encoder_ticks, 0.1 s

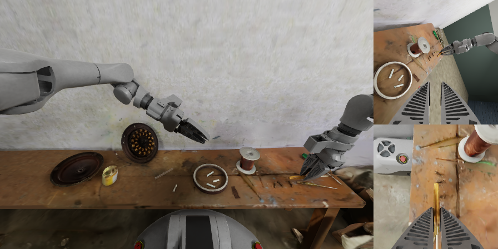R joints 57 -70 -158 -81 25 9 58, 323 -463 70, 5 16 -99, 100 4 6, 14. L joints -29 37 111 -67 -112 63 -48, 351 -27 252, -19 -83 -52, -42 -41 81, 27. Base. Camera -126 27 595, 86 2 -51, 1 -100 -2
2698,1253,246,1130,2337,2146,2708,14,1713,2474,3309,1288,775,2769,1500,27,0,0,2048

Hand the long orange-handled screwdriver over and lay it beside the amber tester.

2694,1220,223,1163,2362,2131,2718,0,1713,2474,3309,1288,775,2769,1500,28,0,0,2044
